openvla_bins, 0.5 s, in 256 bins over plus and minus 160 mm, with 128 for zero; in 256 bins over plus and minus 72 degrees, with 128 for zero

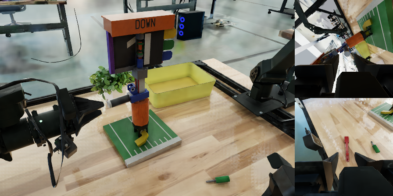R 202 216 384, -64 61 46, 7 -56 83, 41. L -116 25 510, 84 -27 47, -31 48 82, 36. Camera 452, 0 -83 -55

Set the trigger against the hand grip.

128 129 128 127 129 129 128 128 128 128 128 128 128 120
